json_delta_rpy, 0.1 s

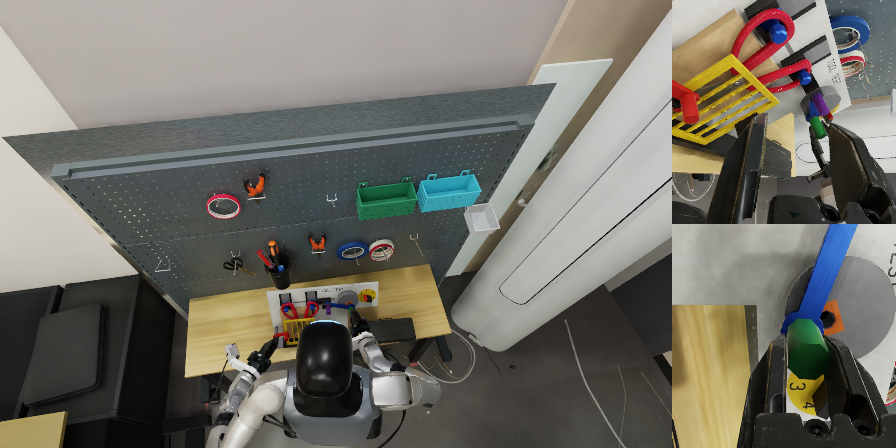R 282 -61 171, 88 33 -34, 35 4 94, 19. L 168 184 215, 88 -42 -21, -3 -50 86, 36. Camera -149 -17 1328, 57 2 -82, 4 -100 0

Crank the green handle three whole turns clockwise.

{"right": {"position": {"x": -0.7, "y": 8.2, "z": 1.7}, "rotation": {"roll": -0.1, "pitch": 0.1, "yaw": -0.2}, "grip": 0.09}, "left": {"grip": 0.44}}
